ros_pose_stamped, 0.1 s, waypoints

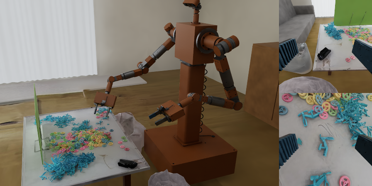R 669 -178 78, 43 43 -80, 83 -53 16, 88. L 472 401 258, 93 2 -36, 1 -100 -3, 88. Camera 1023 1679 930, -32 -88 -34, -94 34 0
right_pose: {position: {x: 0.6691, y: -0.1776, z: 0.0782}, orientation: {x: -0.818, y: -0.478, z: -0.308, w: 0.083}}
right_gripper: {position: 0.0880}
left_pose: {position: {x: 0.4720, y: 0.4006, z: 0.2583}, orientation: {x: -0.824, y: 0.007, z: -0.566, w: 0.015}}
left_gripper: {position: 0.0880}

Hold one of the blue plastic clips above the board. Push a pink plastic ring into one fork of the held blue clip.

right_pose: {position: {x: 0.6694, y: -0.1776, z: 0.0782}, orientation: {x: -0.818, y: -0.477, z: -0.310, w: 0.083}}
left_pose: {position: {x: 0.5255, y: 0.3423, z: 0.1791}, orientation: {x: -0.868, y: 0.048, z: -0.494, w: -0.013}}
